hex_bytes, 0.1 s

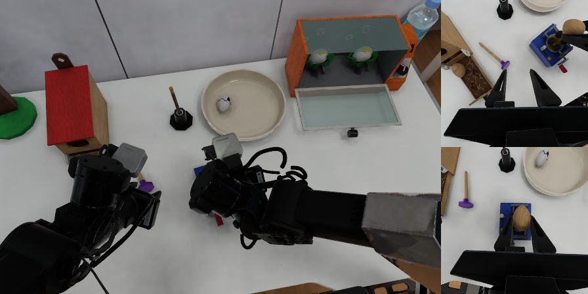R 11 580 235, -22 71 67, 94 -2 33, 33. L -141 556 190, 22 78 58, 94 0 -35, 48. Camera 673, 0 89 45, 100 0 0

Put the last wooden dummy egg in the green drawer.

7EE8048107FF7FE7F6BAE80080080080080080080B
